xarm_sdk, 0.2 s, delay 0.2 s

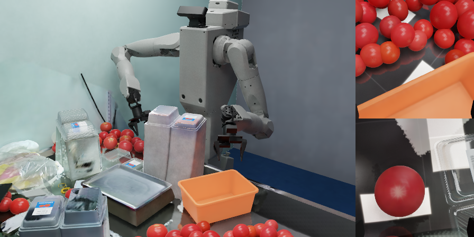R 347 -181 157, 13 49 -86, 98 -17 6, 84. L 501 478 262, 62 46 -64, 60 -80 0, 89. Base. Head 0 54. Camera 1649 1141 913, -73 -60 -34, -63 77 0
right.set_servo_cartesian([346.9, -180.9, 156.7, 176.3, -30.3, 82.3])
right.set_gripper_position(791)
left.set_servo_cartesian([500.6, 478.3, 262.2, 179.8, -50.6, 36.7])
left.set_gripper_position(841)
base.move(0.0, 0.0, 0.0)
head.move(0.0, 54.2)

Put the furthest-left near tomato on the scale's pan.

right.set_servo_cartesian([330.0, -204.2, 141.1, 178.4, -29.6, 81.3])
right.set_gripper_position(849)
left.set_servo_cartesian([500.6, 478.2, 262.3, 179.7, -50.6, 36.8])
base.move(0.0, 0.0, -0.1)
